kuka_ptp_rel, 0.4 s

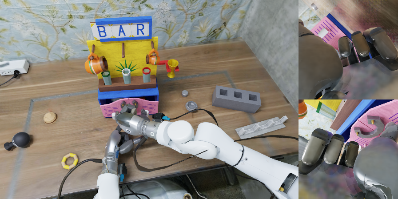R joints -42 -41 -42 -127 -138 37 9, 529 14 139, 96 -10 -27, -11 -99 -3, 87, tips -67 -111 235, -68 -218 235, -22 -139 139, -2 -145 133, 13 -153 127. L joints 80 3 16 -104 28 0 6, 467 0 56, 31 -89 -35, 86 41 -29, 92, tips -65 120 217, -69 230 217, -21 150 135, -3 156 125, 14 163 110. Camera 108 26 793, 57 -12 -82, -20 -98 0

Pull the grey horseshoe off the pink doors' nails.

R: PTP_REL {A1 0.71, A2 0.36, A3 -1.06, A4 0.29, A5 -1.22, A6 0.16, A7 0.53}
R: GRIP(89.2)
L: PTP_REL {A1 -0.54, A2 -0.36, A3 0.25, A4 0.47, A5 0.48, A6 0.54, A7 0.43}
L: GRIP(94.3)
